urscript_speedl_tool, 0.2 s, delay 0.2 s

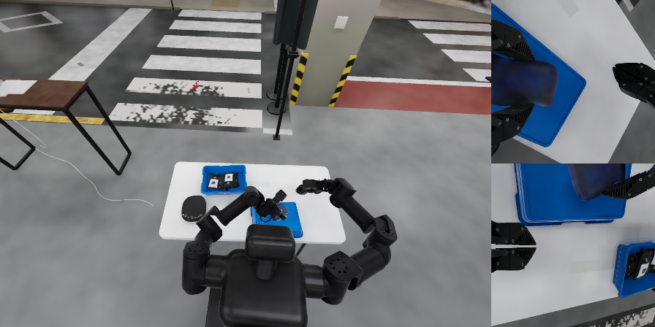R 376 1119 661, -41 86 30, 4 -31 95, 4. L 240 1142 526, 40 87 30, 61 0 -80, 71. Camera 1285, 2 79 62, 100 -3 0

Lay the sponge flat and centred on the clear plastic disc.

speedl(in_tool([0.000, 0.000, 0.000, 0.00, 0.00, 0.00]), a=5) # right
rq_move(247) # right
speedl(in_tool([-0.027, -0.005, 0.038, 0.00, 0.00, 0.00]), a=5) # left
rq_move(182) # left
